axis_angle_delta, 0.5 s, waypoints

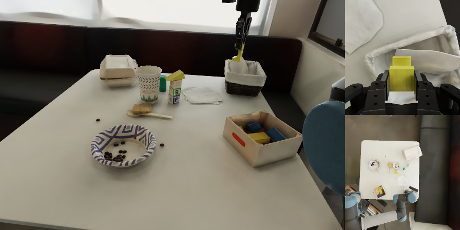R 442 -421 182, -1 0 -100, 6 -100 0, 27. Camera 226 386 355, 45 -72 -52, -84 -54 3

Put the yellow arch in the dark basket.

position: -5.6 -3.3 -0.8; rotation: -0.01 -0.01 1.00 12.1; gripper: 0.0
